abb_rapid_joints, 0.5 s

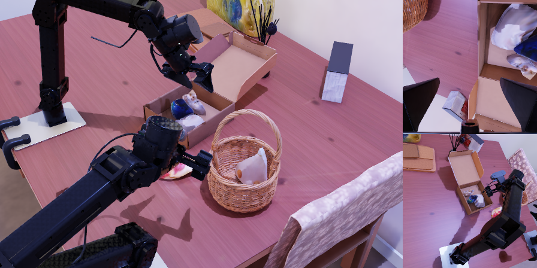R joints 17 26 35 -38 -21 1, 185 -184 200, 67 58 -46, -57 80 18, 88. L joints -41 101 88 -48 -7 -56, 348 36 170, 47 -20 -86, -21 92 -33, 88. Camera -141 -849 854, 37 67 -64, 87 -49 0
T_ROB_R: MoveAbsJ [17.0,26.1,34.8,-38.4,-20.5,0.6], vmax, fine, tool0;
T_ROB_R: g_MoveTo 87.8;
T_ROB_L: MoveAbsJ [-41.4,101.2,88.3,-47.5,-7.4,-55.6], vmax, fine, tool0;
T_ROB_L: g_MoveTo 87.8;

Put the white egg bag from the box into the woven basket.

T_ROB_L: MoveAbsJ [-36.6,107.0,96.3,-59.8,-7.8,-73.5], vmax, fine, tool0;
